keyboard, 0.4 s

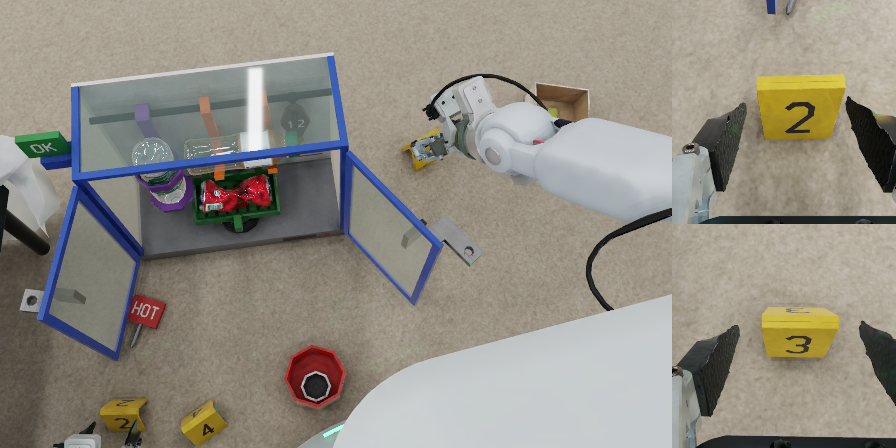R 165 1074 567, -28 85 46, 86 0 52, 76. L -345 1112 81, 1 70 71, 100 0 -1, 65. Camera 1172, 0 94 35, 100 0 0

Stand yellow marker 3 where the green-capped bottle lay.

R> a6 f19 w10 x40 L> a29 r72 w47 i8 x65
